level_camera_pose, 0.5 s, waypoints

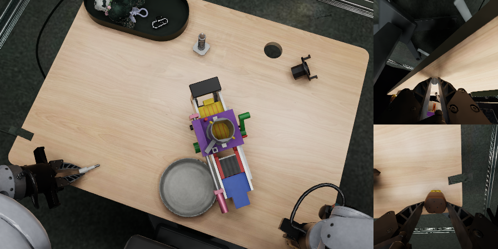R 252 891 0, -1 100 1, 89 1 -45, 45. L -256 926 160, 66 71 25, -35 0 94, 12. Camera 937, 0 96 29, 100 0 0
R563723250499600501589501455045 L436731290566571525465500594012

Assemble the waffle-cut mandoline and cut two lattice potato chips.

R563723250499600501589501455000 L437724290566571525462502593000
